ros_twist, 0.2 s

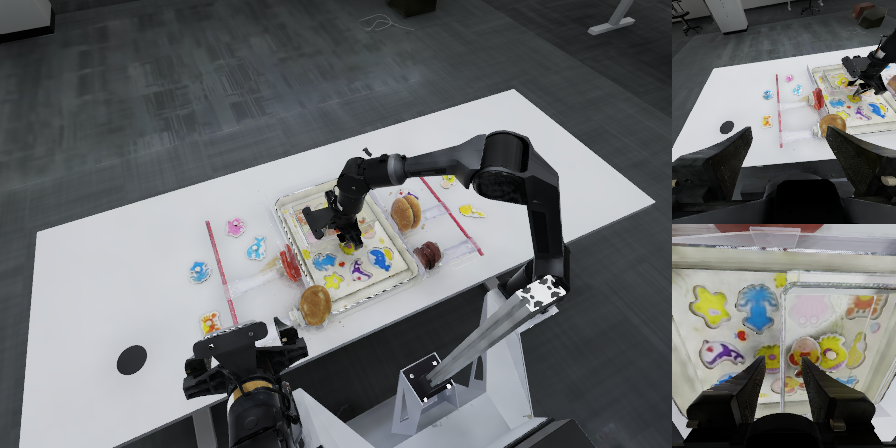R 310 10 51, 6 -1 -100, 100 0 6, 46. L 103 280 226, 80 -1 -60, -8 -99 -9, 100. Camera -97 217 748, 52 -24 -82, -43 -90 0

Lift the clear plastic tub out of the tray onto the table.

right_twist: {linear: {x: -0.003, y: 0.003, z: -0.002}, angular: {x: 0.00, y: 0.00, z: 0.00}}
right_gripper: {position: 0.040}
left_twist: {linear: {x: 0.000, y: 0.000, z: 0.000}, angular: {x: 0.00, y: 0.00, z: 0.00}}
left_gripper: {position: 0.100}
